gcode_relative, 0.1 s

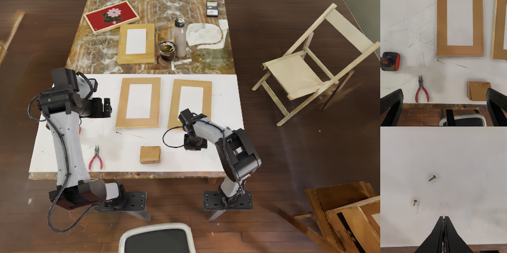R 231 -92 44, 0 0 -100, -3 -100 0, 3. L 274 278 319, 47 0 -88, 3 -100 2, 98. Camera -160 -49 1002, 47 -2 -88, -2 -100 2

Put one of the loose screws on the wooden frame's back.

T1 G91 G1 X0.1 Y0.1 Z-0.4 A0.0 B0.0 C0.0 S0.0
